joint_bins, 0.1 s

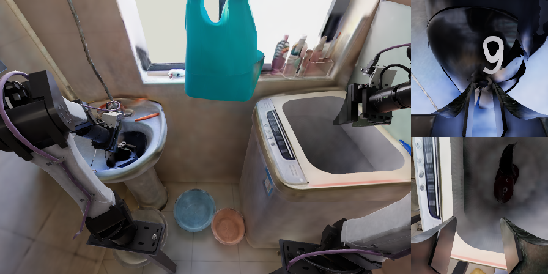R joints -25 86 79 -52 -27 -22, 338 -356 671, 60 22 -77, 13 -98 -18, 59. L joints 38 104 56 -17 16 38, 305 476 477, 48 4 -88, -5 -100 -7, 23. Camera -107 5 1034, 68 11 -73, 13 -99 -3

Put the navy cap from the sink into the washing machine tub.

128 128 128 128 128 128 176 128 127 132 118 127 128 0
